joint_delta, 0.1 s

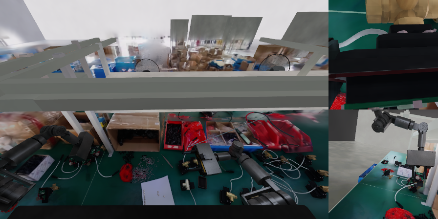R joints 129 -90 75 39 109 -95 67, 348 -120 287, -20 96 18, 97 17 18, 72. L joints -120 -57 120 -65 132 -72 78, 484 478 132, 15 -13 -98, 99 10 14, 56. Torso joints 109. Base. Camera 71 -2 837, 78 0 -62, 0 -100 0

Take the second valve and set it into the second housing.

R473504513528525527559499 L542527443485420514538485 B500500500
